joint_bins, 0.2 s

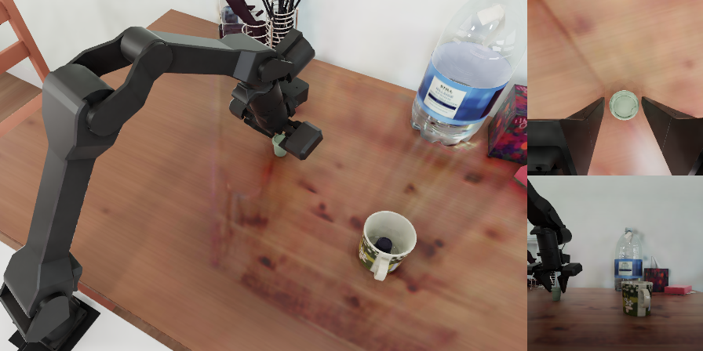R joints -15 126 95 -41 0 -1, 473 -128 38, 30 -9 -95, -25 -97 1, 49. Camera -17 -358 616, 54 30 -79, 48 -88 0

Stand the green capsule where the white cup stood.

128 128 128 128 127 128 136
